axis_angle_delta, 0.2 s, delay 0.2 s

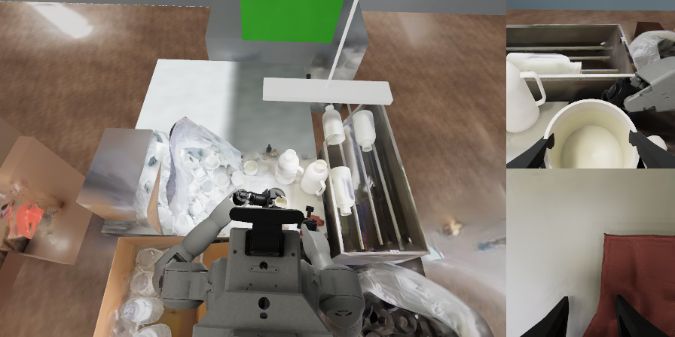R 405 -270 21, 41 -6 -91, -19 -98 -2, 39. L 397 -100 347, 2 -94 -35, -100 -2 0, 55. Camera -47 21 1521, 47 2 -88, 3 -100 0

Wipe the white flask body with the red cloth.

right position: 0.7 -0.9 -0.2; rotation: -0.87 -0.13 -0.47 1.7; gripper: 0.0
left position: 0.0 0.0 0.0; rotation: -0.74 -0.58 -0.33 0.1; gripper: 1.5
